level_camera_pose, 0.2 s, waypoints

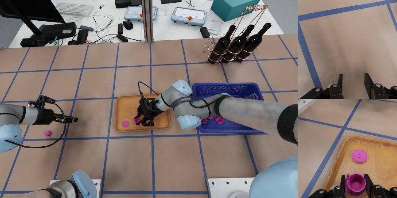R -92 662 167, -69 68 -27, -36 0 93, 34. L -448 650 178, 40 90 15, 88 -34 -32, 39. Camera 697, -4 91 41, 100 5 0
R477666292431568473464500593034 L388663294540590515588466468039

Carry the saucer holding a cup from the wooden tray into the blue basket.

R477666292431568473464500593026 L371662288543587523583471453039
